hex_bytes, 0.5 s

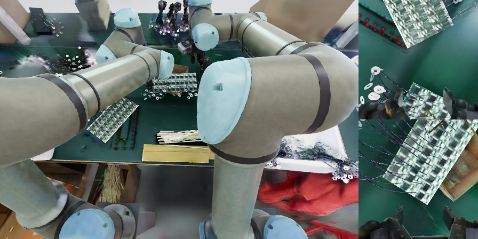R 69 657 601, 2 100 0, -56 1 83, 64. L -163 668 519, 1 100 -1, -48 1 88, 65. Camera 761, -2 90 44, 100 2 0

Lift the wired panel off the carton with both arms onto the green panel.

8008008058008008004297FA7D17E28027FF77D429
